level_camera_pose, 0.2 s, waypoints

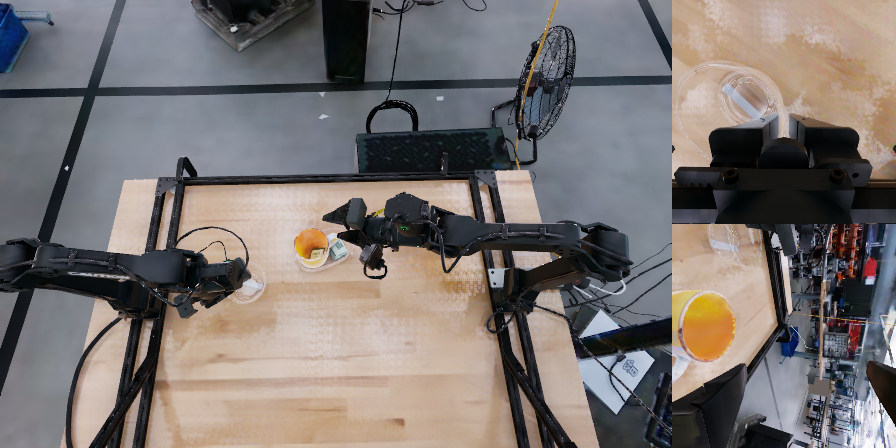R -9 753 325, -91 35 22, -34 -94 7, 79. L -276 926 225, 17 98 10, -84 20 -50, 7. Camera 996, -1 91 40, 100 1 0
R498688331409535522466406507079 L431731306517598510416520450007

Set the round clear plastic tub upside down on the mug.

R498688331409535523465407508080 L432730306517598510416519450000
